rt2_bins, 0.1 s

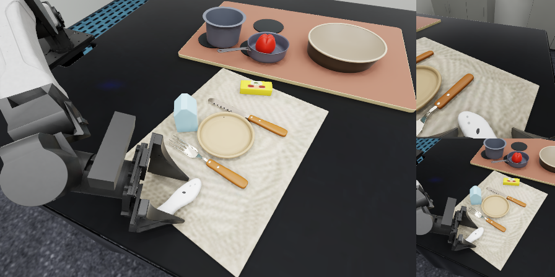R 598 -299 16, 87 34 -35, 36 -93 1, 74. Camera 702 -392 374, -25 53 -81, 92 40 -2

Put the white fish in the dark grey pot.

0 128 128 128 128 128 128 0
